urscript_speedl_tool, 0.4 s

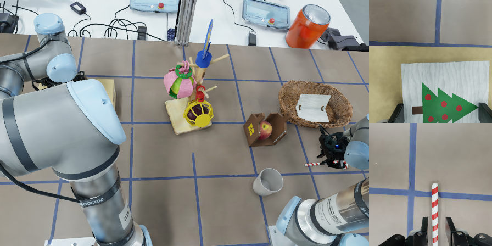R 686 904 406, 0 100 0, -14 0 99, 25. L -326 852 603, -6 100 -1, -99 -6 -14, 88. Camera 954, 12 86 50, 99 -14 0

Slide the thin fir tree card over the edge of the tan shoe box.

speedl(in_tool([0.000, 0.000, 0.000, 0.00, 0.00, 0.00]), a=5) # right
rq_move(180) # right
speedl(in_tool([0.003, 0.028, 0.000, -0.01, 0.00, -0.04]), a=5) # left
rq_move(0) # left
